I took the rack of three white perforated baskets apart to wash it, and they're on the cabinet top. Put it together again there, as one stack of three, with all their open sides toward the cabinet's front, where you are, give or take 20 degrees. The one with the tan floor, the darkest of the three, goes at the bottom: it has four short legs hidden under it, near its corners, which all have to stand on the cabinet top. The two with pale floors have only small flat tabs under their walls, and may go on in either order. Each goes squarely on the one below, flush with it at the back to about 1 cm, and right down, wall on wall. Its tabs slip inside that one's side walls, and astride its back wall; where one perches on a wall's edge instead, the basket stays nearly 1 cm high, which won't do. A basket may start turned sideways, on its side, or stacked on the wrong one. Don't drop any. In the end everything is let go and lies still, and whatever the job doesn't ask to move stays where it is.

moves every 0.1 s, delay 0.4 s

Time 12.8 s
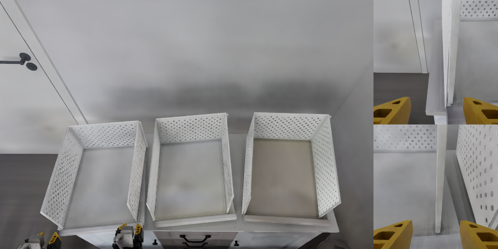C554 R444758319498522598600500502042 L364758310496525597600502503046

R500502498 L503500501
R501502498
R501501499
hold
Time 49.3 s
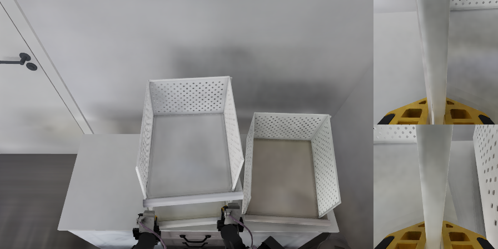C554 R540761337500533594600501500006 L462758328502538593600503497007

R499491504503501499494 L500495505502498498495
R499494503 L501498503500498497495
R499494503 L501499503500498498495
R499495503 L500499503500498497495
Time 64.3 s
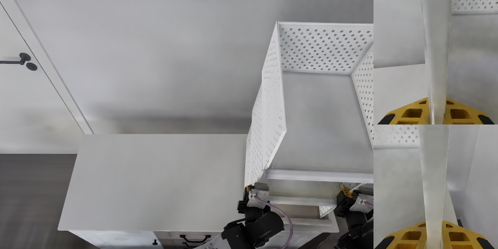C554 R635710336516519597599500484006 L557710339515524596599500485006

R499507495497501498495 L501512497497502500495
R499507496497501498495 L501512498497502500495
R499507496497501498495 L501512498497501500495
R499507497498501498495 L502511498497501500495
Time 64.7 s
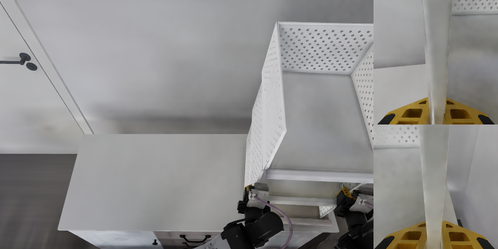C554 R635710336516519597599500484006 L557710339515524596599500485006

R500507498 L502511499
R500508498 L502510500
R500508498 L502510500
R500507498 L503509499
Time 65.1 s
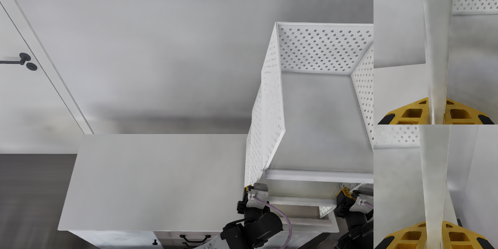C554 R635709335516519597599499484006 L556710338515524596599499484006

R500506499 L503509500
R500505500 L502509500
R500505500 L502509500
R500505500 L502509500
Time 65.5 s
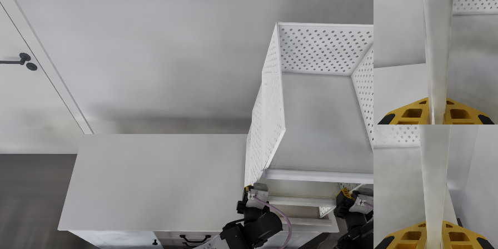C554 R635710335517520597599500483006 L556710338516525596599499484006

R500505500 L502509500
R500504500 L502509501
R501504500 L502509501
R501504500 L502509500
R500504500 L502509500
R500504501 L502509501
R500504501 L501509501
R500503500 L502509500
R501503500 L502509500
R501503500 L502508500
R500503500 L501508501
R500503500 L501508501
R500503500499500498514 L501506500499500499514
R500502500499500499511 L501504500499500500511
R500504499499501504520 L501503500500501501521
R500512500499502517513 L505501499500503502513
R500513501499503521507 L506502499499504502507
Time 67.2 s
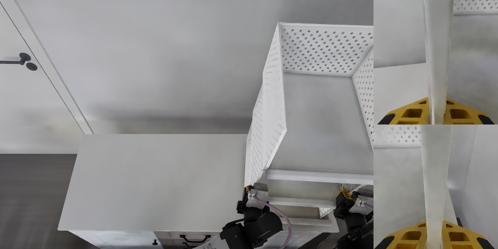C554 R635710334517519597598497483008 L556710338516525596599499484007

R500513501499503522500 L507502499499505502500
R501510501500503520500 L508501499499505501500
R500508501501502518500 L508502499499505502500
R500507501501502516500 L507502499499505502500
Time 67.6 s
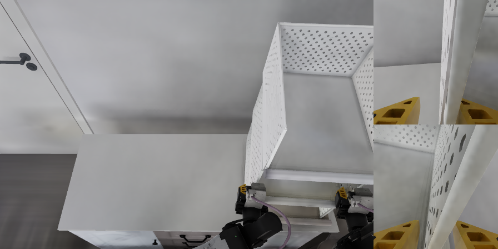C554 R635707334519516597597479484029 L554710338512524596599499488029

R500506501501502514500 L508501499499505501500
R500505501500501511500 L507502499499505502500
R500504500500501508500 L507502499499505502500
R500503500500500506500 L507502499499505502500
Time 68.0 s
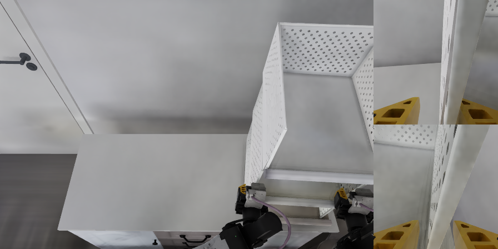C554 R635708334519517597598487483030 L554710339512524596599499488030

R500502500500500503500 L507502499499504502500
L507502499499504501500
L507502499499504501500
L507502500499504501500
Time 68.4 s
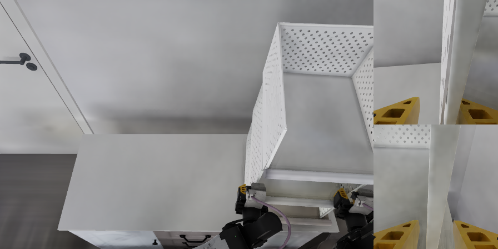C554 R635709334519518596598495482030 L554710338512524596599500488030

L507502500499504501500
R499500500500499500470 L507502499499504501471
R499501500500499500470 L507502499499504501471
R500500500500500499492 L503502500500502502490
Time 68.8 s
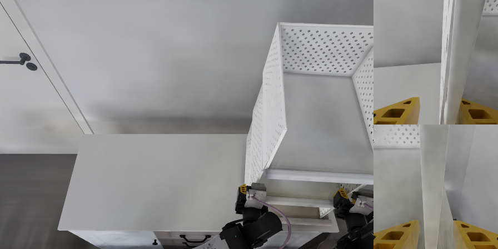C554 R635709334519518596598497481030 L554710338512524596599500488030

R501500500500501497495 L501501501500500501495
R501500500500501497495 L501501500500500501495
R502500500500501498495 L501501500500500501495
R502500499
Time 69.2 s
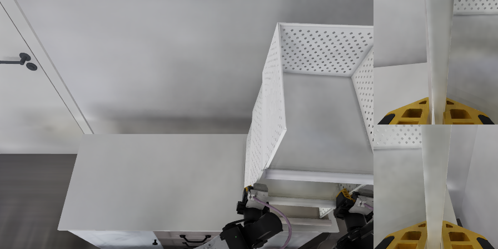C554 R635710334517519597598500483006 L556710338516525596599499484006

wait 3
R501499500 L501500501
L501499501
R501498500 L501497500
R501497501501500499495 L501495500501500501495
R501496501 L501493500
R501495501501500501495 L501491500502500502495
R501494501 L501489501
R501493502502500501495 L501487501502499502495
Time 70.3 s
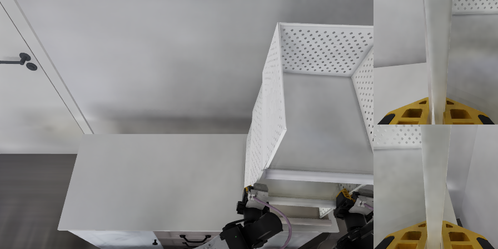C554 R635710334517519597598500483006 L556710338516525596599500484006

R501493502 L501487501503499502495
R501493502502500502495 L501486501503499502495
R501493502502500502495 L500486501503499503495
R501493502 L500486501503499502495
R501493502 L500486501503499502495
R501493501 L500486501503499502495
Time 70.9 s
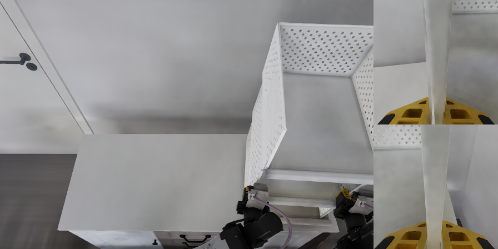C554 R635710334517519597598500483006 L556710338516526595599500484006

R501493501 L501486501503499502495
R501493501 L500486501504499502495
R500493501 L500487500504499502495
R500493500 L499488500503499503495
R500493500 L499488500503499503495
R500494500 L498489500503499502495
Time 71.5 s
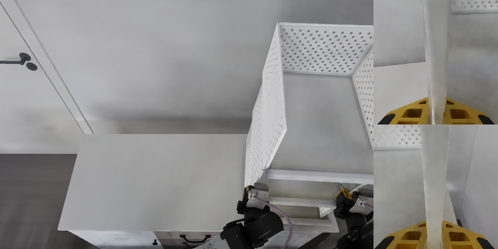C554 R635710335517518597599500483006 L556710338516526595599500484006

R500494500 L498491500503499501495
R499494500 L497492500
R499494500 L497494499
R499494500 L497495499
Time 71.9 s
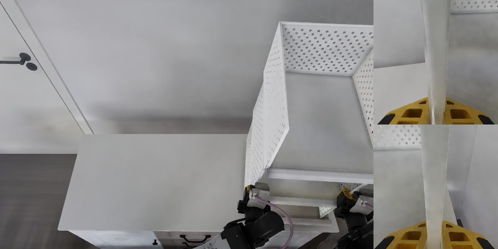C554 R635710335517518597598501483006 L557709338516526595599502483006

R499494500 L497495499
R499494500 L497496499
R499494500 L497496499
R499494500 L497496499
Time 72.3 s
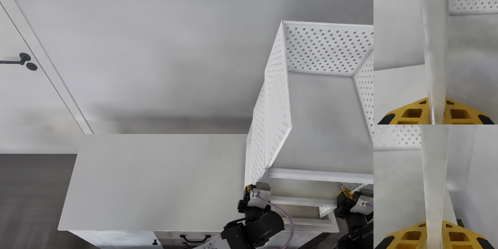C554 R635710335517518597598502482006 L557708338516525596599503483006

R499494500 L497497499
R499494500 L497497499
R499494500 L497497499
R499495500 L497497499
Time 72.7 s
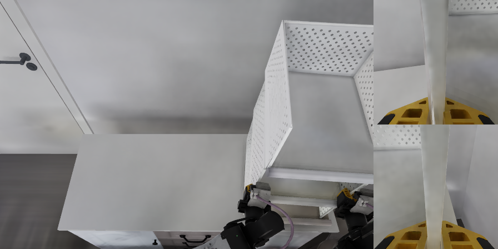C554 R635710335517518597598502482006 L557708338516524596599503483006

R499495500 L497497499
R499495500 L497497499
R499495500 L498497499
R499495500 L497497499
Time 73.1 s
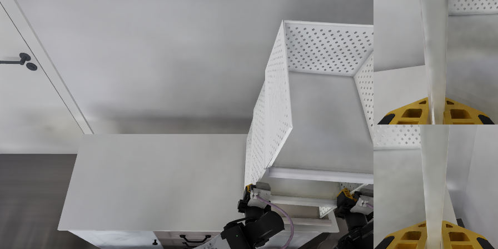C554 R635710335517518597598502482006 L557708338516524596599503483006

R499495500 L498497499
R499495500 L498497499
R499495500 L498497499
R500496500 L498497499
R500496500 L498497499
R499495500 L498496499
R500495500 L498496499
R500494500 L498495500
R500493500502500499495 L498495500
R500491500 L498494500
R500490500 L498493500
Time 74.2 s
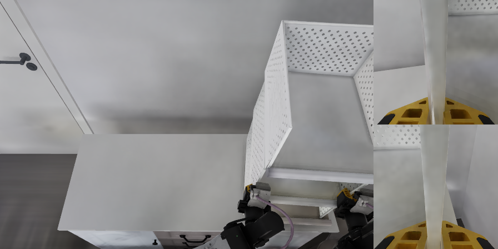C554 R635710335517519597598502482006 L557708338515524596599503483006

R500490500 L498493501
R500490500502500498495 L499494501
R501490500502500498495 L499494501
R501490500502500498495 L500494502
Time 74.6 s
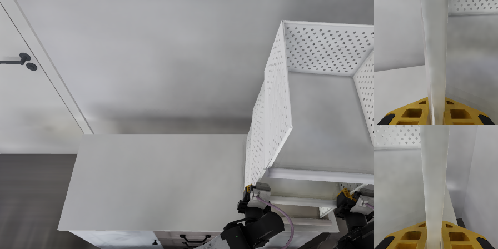C554 R635709335516519597598503483006 L556708338515524596599504484006

R501490500502500498495 L500494502
R502490500502500498495 L500495502
R502490500502500498495 L500495502
R502491500502500498495 L500495502
R502492500502501498495 L500495502
R502492500502501498495 L500496502
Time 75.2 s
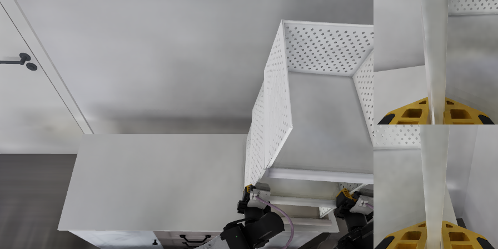C554 R635709334516519597598503483006 L556707338515524596599504484006

R502492500502501498495 L500496502
R501493500502500498495 L500497501
R501493500 L500498501
R501493500
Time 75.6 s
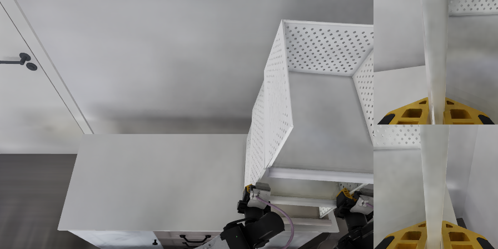C554 R635709334516519597599503483006 L556707338515524596599504484006

R501494500
R501494500
R501495500
R501495500
R500496500
R500498500
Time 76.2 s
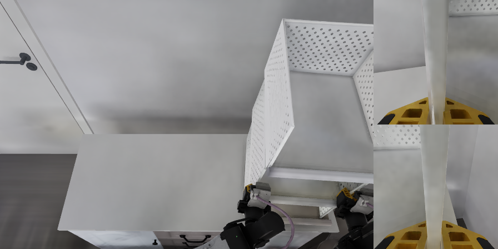C554 R635709335516519597599503483006 L556706338515524596599504484006

hold
hold
hold
hold
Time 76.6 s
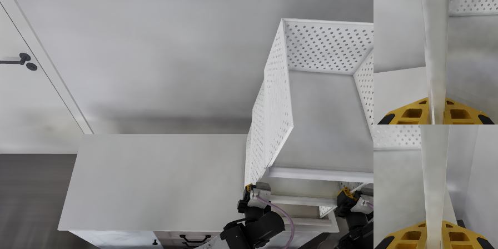C554 R635708335516518597599503483006 L556706338515524596599503484006

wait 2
R501501500 L501501500
R502502500 L502501500
R503502501 L503502500
R503503501 L504502499500500501495
R504505501 L505502499
R504506501 L505503499
R505506501 L506504499
R505507501 L506506499
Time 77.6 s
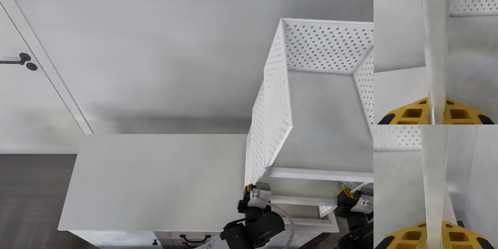C554 R635707335516517597599502483006 L556706338515523596599503484006

R505507501 L506507499
R505507501 L506507499
R506507501 L506507499
R505507501 L506507499
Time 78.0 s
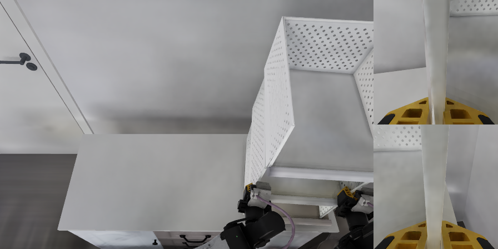C554 R635707335516517597599503484006 L556705338514523596599503484006

R504508502 L505508500
R503508502 L504508500
R502506502 L503507499
R501505501 L502504499
R500503500 L501502499
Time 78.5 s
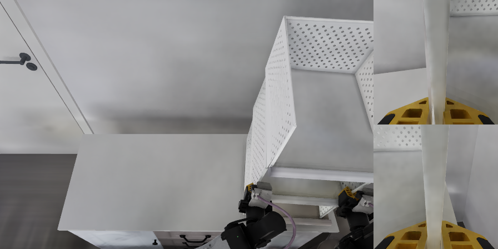C554 R635707335516516597599503484006 L557704337514523596599504484006

R500502500
R500502500
R500502500
R500502500
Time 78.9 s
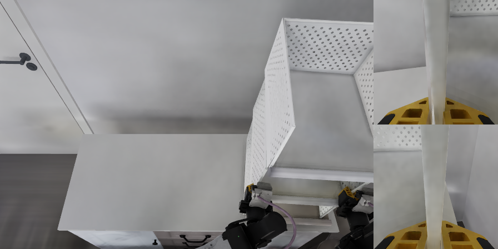C554 R636708335515517597599503484006 L557706338514523596599503485006

R500502500
R500502500
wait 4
R500502500
R500503500 L501502499
R500504500 L501504499
R501506500 L501505499
R501507499 L501506499
R501508498 L502507498
R502507497 L502507497
R503508496 L503507496
R502508495 L502507496
R502509496 L502508496499500501495
R501509497499500499495 L501510497498500500495
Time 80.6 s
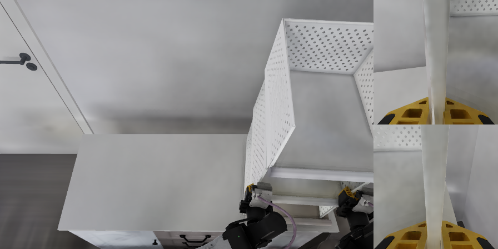C554 R636708335515517597599502484006 L558706338514523596599503485006

R500509497 L500512498
R499509498498501498495 L499513499498500499495
R499509498498501497495 L499514499
R498509498498501497495 L499516499498500498495
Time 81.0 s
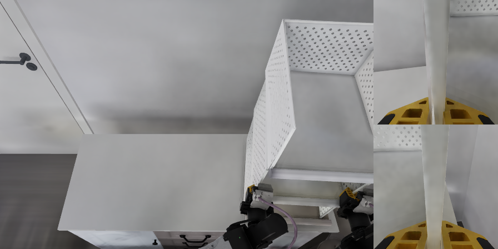C554 R637708335515517597599502484006 L558707337514523596599502485006

R498509498498501497495 L498515500498501498495
R498509498498501498495 L498514500
R498510498 L497511500
R498510498 L497507500
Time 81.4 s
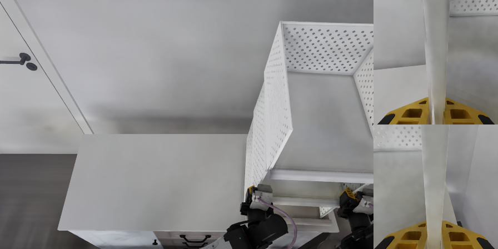C554 R637708335516517597599500484006 L558708337514523596599501485006

R498510497 L497505500
R499509497 L497504500
R499507498 L497503500
R499505498 L497503500
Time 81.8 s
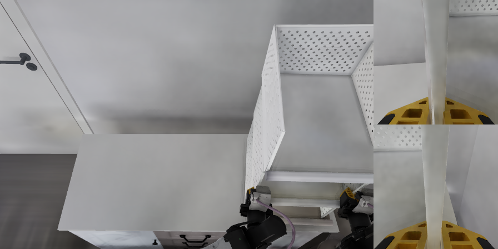C554 R637708335516517597599497484006 L559711337515523596599497485006

R499505498 L497503500
R499505498 L497503500
R499504499 L498502500
R500504499 L498502500
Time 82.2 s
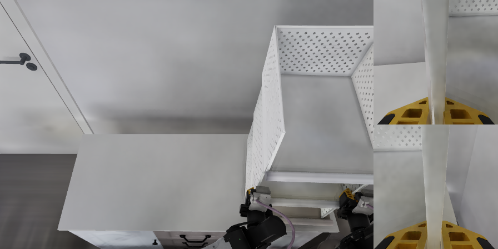C554 R637709334516517597599497484006 L559712337515524596599498486006

R500504499 L498502500
R500504500 L498502500
R500504500 L499502501
R501504500 L499502501
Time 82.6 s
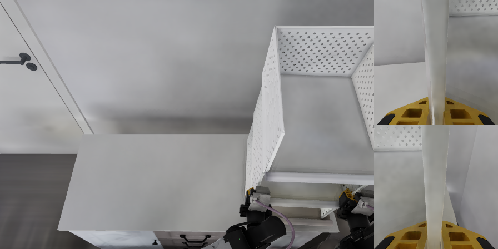C554 R637709334517517597599497484006 L558712337515523596599498485006

R501503501
R501503501
R501503500
R501503500
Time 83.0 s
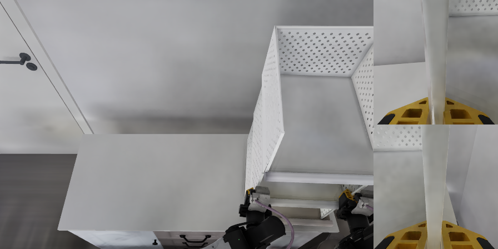C554 R637709334517517597599497483006 L558712337515524596599498485006

R501503501
R501503501
R501503500
R501502500499500500514 L501500500499500500514
R501502500499500500507 L501500500499500500507
R500502500500500501524 L501499500500499497524
R496506501499497507518 L504500501500499493518
R494505498499496508516 L505499497500500492517
R491503494500494509507 L506497493499501491507
R487498484500493509500 L505492482499501490500
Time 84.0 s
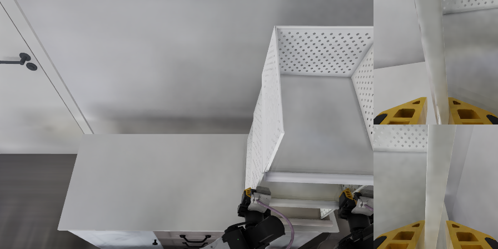C554 R638707334521515597597490480020 L557712336514525596598506484020

R486495474499493510500 L505487470498501489500
R482493466500491510500 L505480458499501487500
R479491462500490510500 L505474453500501484500
R480497469500489510500 L503476461500500482500
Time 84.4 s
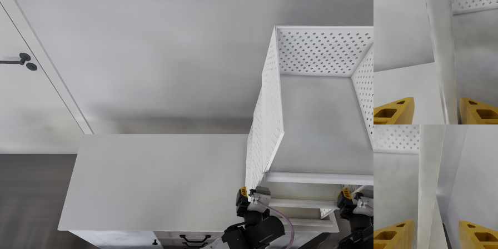C554 R639705332525514596596487476039 L555711336511524596598510486040

R479501479500488510500 L503481471499499482500
R481507492500487511500 L504491484498498483500
R483509499501488511500 L507497492498499484500
R485510503501489511500 L509496496499499483500
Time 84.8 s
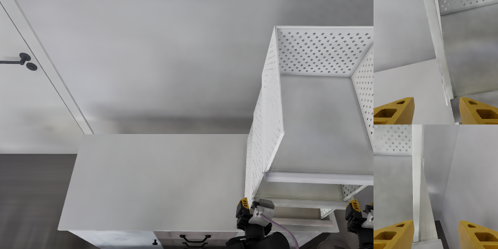C554 R638699319529515594595487472039 L554706323512525596597515484040

R486510503501490512500 L510496496499500484500
R487511503501490512500 L510496496499500484500
R487511503501490512500 L511497496498501484500
R488511503500491511500 L509498496498501486500
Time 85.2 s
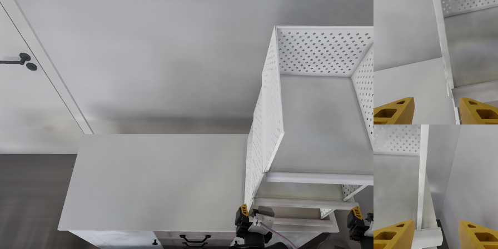C554 R637697314527515595596486475039 L552703319511524596598514485040

R490511503500493510500 L508499498498501488500
R493508502500494507500 L507499499498501490500
R495505501500496504500 L505499499499501493500
R497504501500498502500 L503499500499500496500
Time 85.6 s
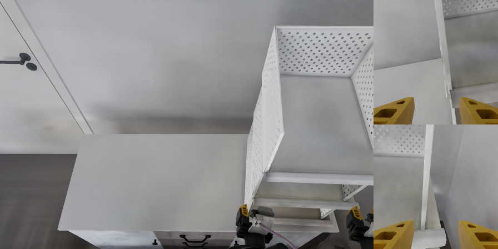C554 R635697315524515596597488477039 L553703318512524596598510485040

R498503501
R500503500
R500503500
R500503500 L501503500
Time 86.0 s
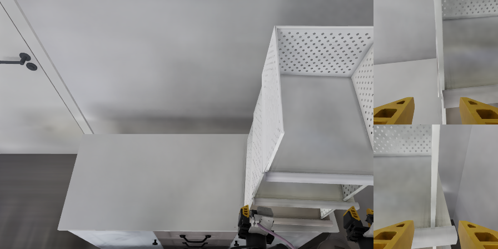C554 R634699315518515597598495482039 L554703318514524596599501485040

R500502500 L501503500
L501503500
L501504500
L501504500
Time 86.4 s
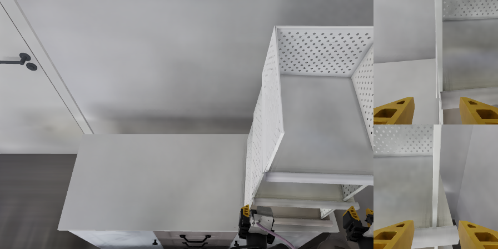C554 R633699315518516597598496483039 L554702318515524596599499485040

L501504501
L501504501
L501504501
L501504501
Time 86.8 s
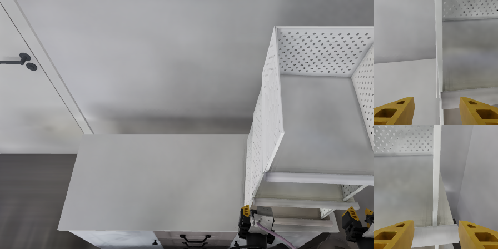C554 R633700315518516597598496483039 L554701318515524596599499485040

L500503501
hold
hold
hold
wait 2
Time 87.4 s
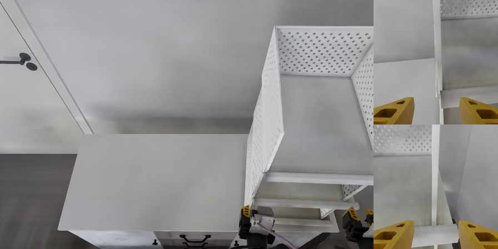C554 R633700315518516597598496482039 L555702318515524596599500485040

done
